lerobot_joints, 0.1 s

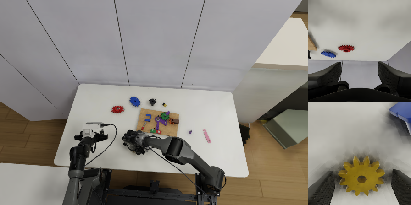R joints 71 139 -103 -4 60 102, 180 122 14, 1 -1 -100, -55 -84 0, 69. L joints 11 43 -24 -5 33 9, 220 325 185, 68 5 -73, -6 100 1, 69. Camera -95 6 1091, 49 0 -87, 3 -100 1
{"right_j1.pos": 71.3, "right_j2.pos": 138.5, "right_j3.pos": -102.8, "right_j4.pos": -4.2, "right_j5.pos": 60.0, "right_j6.pos": 102.4, "right_grip.pos": 69, "left_j1.pos": 10.6, "left_j2.pos": 42.6, "left_j3.pos": -23.9, "left_j4.pos": -5.2, "left_j5.pos": 33.2, "left_j6.pos": 8.7, "left_grip.pos": 69}

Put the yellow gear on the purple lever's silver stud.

{"right_j1.pos": 71.1, "right_j2.pos": 139.1, "right_j3.pos": -102.9, "right_j4.pos": -4.2, "right_j5.pos": 59.6, "right_j6.pos": 102.4, "right_grip.pos": 69, "left_j1.pos": 10.6, "left_j2.pos": 42.6, "left_j3.pos": -23.9, "left_j4.pos": -5.2, "left_j5.pos": 33.2, "left_j6.pos": 8.7, "left_grip.pos": 69}
